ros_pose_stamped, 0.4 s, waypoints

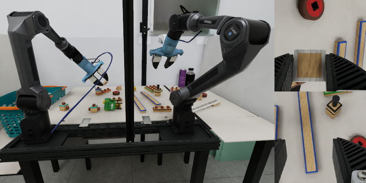R 219 -245 229, 65 9 -76, 14 -99 0, 46. L 352 84 117, 31 -60 -74, 19 -72 66, 30. Camera -494 -54 318, 95 -8 -31, -9 -100 0
right_pose: {position: {x: 0.2192, y: -0.2448, z: 0.2287}, orientation: {x: -0.935, y: -0.065, z: -0.348, w: 0.024}}
right_gripper: {position: 0.0464}
left_pose: {position: {x: 0.3525, y: 0.0837, z: 0.1167}, orientation: {x: 0.921, y: 0.146, z: 0.114, w: 0.343}}
left_gripper: {position: 0.0302}

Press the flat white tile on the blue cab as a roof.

right_pose: {position: {x: 0.2146, y: -0.2581, z: 0.2358}, orientation: {x: -0.934, y: -0.045, z: -0.354, w: 0.018}}
right_gripper: {position: 0.0472}
left_pose: {position: {x: 0.3816, y: 0.1028, z: 0.1087}, orientation: {x: 0.941, y: 0.033, z: 0.188, w: 0.281}}
left_gripper: {position: 0.0000}
